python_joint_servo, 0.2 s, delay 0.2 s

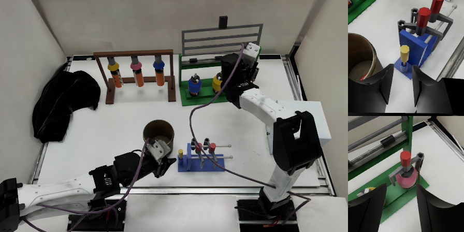R joints 21 101 73 3 48 19, 489 -245 210, 83 -48 -27, -51 -86 -1, 46. L joints -66 47 16 16 -12 -4, 154 39 148, 58 -78 -24, -80 -60 0, 32. Camera -178 14 954, 52 1 -85, 0 -100 -2
right.servo_j([0.370, 1.760, 1.271, 0.060, 0.846, 0.340])
right.gripper.move(0.046)
left.servo_j([-1.160, 0.815, 0.280, 0.288, -0.217, -0.062])
left.gripper.move(0.032)

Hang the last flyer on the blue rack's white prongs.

right.servo_j([0.342, 1.859, 1.408, -0.025, 0.921, 0.390])
right.gripper.move(0.047)
